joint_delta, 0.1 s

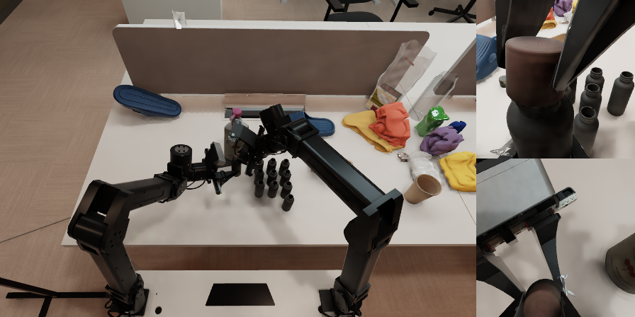R joints 31 106 102 -50 -27 -34, 371 8 208, 19 66 -73, 96 -29 -1, 23. L joints -20 102 52 30 50 19, 371 17 143, 27 -94 -22, -96 -28 1, 31. Camera -85 21 863, 57 -2 -82, 0 -100 2

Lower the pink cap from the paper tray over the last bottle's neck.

R524569637349566476477 L497502501501509501469
